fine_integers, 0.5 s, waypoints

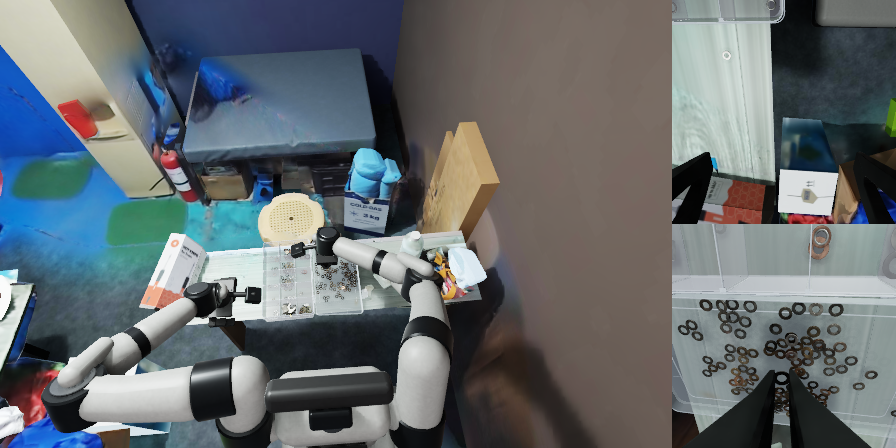R 467 -4 80, -13 5 -99, 99 0 -13, 9. L 312 284 159, 2 0 -100, -100 0 -2, 89. Camera -87 -8 1194, 54 -3 -84, -8 -100 -1
46750,-405,7999,-21272,-21288,870,880,31207,28396,15926,-22099,22076,-194,8923

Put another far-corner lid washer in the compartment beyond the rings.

40584,6782,8598,-21115,-21148,1867,295,31217,28387,15942,-22094,22077,-193,8899
